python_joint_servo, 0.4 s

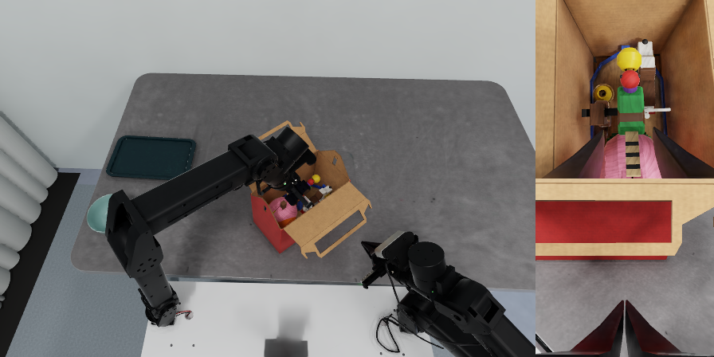R joints 43 6 20 -46 5 2, 147 -188 119, 65 51 -56, 61 -79 0, 0. L joints -49 97 88 -52 2 4, 276 -17 170, 28 -38 -88, -79 -61 1, 35. Camera -137 34 872, 53 2 -85, 3 -100 -1
right.servo_j([0.752, 0.112, 0.354, -0.811, 0.080, 0.039])
right.gripper.move(0.000)
left.servo_j([-0.860, 1.695, 1.540, -0.905, 0.030, 0.072])
left.gripper.move(0.035)

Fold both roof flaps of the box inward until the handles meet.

left.servo_j([-0.816, 1.596, 1.694, -1.116, 0.093, 0.067])
left.gripper.move(0.036)
